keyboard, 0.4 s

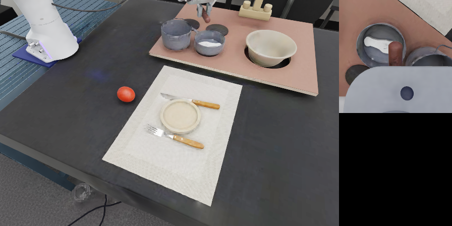R 114 317 659, 1 100 2, -98 1 -20, 19. Camera 499, -1 81 59, 100 1 0

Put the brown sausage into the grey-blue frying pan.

> d6 f22 w1 x18
